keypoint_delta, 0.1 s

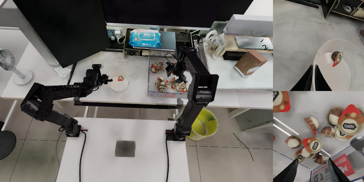R 240 801 496, -12 99 -1, 60 6 -80, 54. L -180 833 530, 37 59 72, 92 -32 -21, 5. Camera 890, 2 89 46, 100 -2 0

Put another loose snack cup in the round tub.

R505514500485495505490500497 L500500500496501501505498499
